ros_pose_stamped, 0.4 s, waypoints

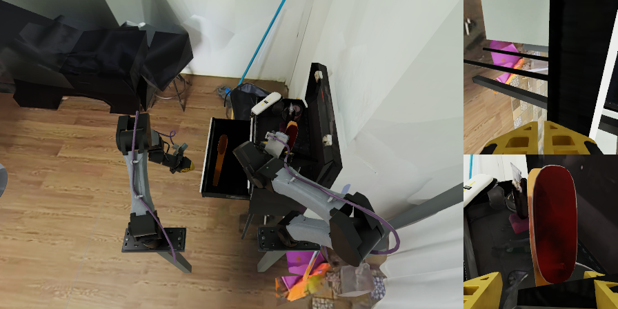R 264 -198 170, 76 -51 -40, -53 -85 9, 57. L 343 141 -111, -6 -86 -50, -3 -50 87, 0. Camera -193 -21 908, 51 -2 -86, -1 -100 1
right_pose: {position: {x: 0.2640, y: -0.1978, z: 0.1696}, orientation: {x: 0.811, y: -0.207, z: 0.515, w: 0.186}}
right_gripper: {position: 0.0574}
left_pose: {position: {x: 0.3429, y: 0.1412, z: -0.1114}, orientation: {x: 0.865, y: -0.029, z: -0.019, w: 0.500}}
left_gripper: {position: 0.0000}

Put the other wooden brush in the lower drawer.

right_pose: {position: {x: 0.3208, y: -0.2374, z: 0.1377}, orientation: {x: 0.813, y: -0.219, z: 0.511, w: 0.176}}
right_gripper: {position: 0.0585}
left_pose: {position: {x: 0.3428, y: 0.1412, z: -0.1115}, orientation: {x: 0.865, y: -0.029, z: -0.020, w: 0.500}}
